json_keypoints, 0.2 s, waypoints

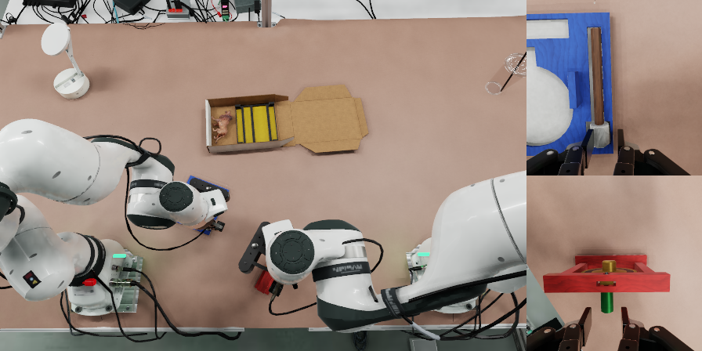R -42 -33 182, -1 0 -100, 88 -48 -1, 36. L 108 203 35, 1 -3 -100, -39 -92 3, 29. Camera -91 14 1037, 34 1 -94, 0 -100 -1
{"right": {"points": [-40.7, -32.7, 301.6, -66.7, -19.8, 181.8, -17.3, -46.7, 181.4]}, "left": {"points": [107.0, 206.8, 154.7, 98.0, 180.2, 35.4, 117.3, 225.6, 34.0]}}

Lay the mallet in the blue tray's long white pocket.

{"right": {"points": [-42.5, -33.1, 285.6, -66.3, -19.3, 165.4, -16.7, -46.4, 165.8]}, "left": {"points": [114.2, 214.4, 193.5, 99.2, 183.6, 75.9, 123.1, 226.1, 71.9]}}
